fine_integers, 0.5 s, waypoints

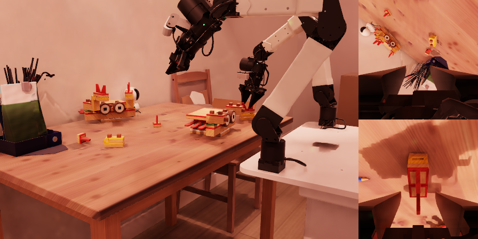R 344 -301 72, 17 30 -94, -86 51 0, 53. L 310 319 273, 76 -12 -64, -32 80 -52, 45. Camera -296 1139 334, 56 -80 -21, -82 -58 0
34385,-30102,7188,-14001,24604,2517,5313,30977,31882,27260,-6702,22135,-4648,4519

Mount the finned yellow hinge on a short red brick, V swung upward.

35132,-28946,3767,-14007,24632,2558,5316,30965,31878,27261,-6697,22144,-4646,4592
